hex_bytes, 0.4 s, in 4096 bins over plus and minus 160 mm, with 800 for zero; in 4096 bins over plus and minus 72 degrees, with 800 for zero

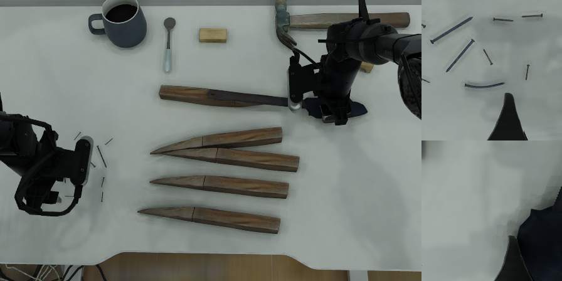R 206 818 437, 1 100 -2, -9 2 100, 47. L -305 781 266, 0 100 0, -6 0 -100, 49. Camera 842, -3 91 41, 100 3 0

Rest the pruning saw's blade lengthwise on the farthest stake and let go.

8007FD7FF800800800F8A80C7F7805800800800837
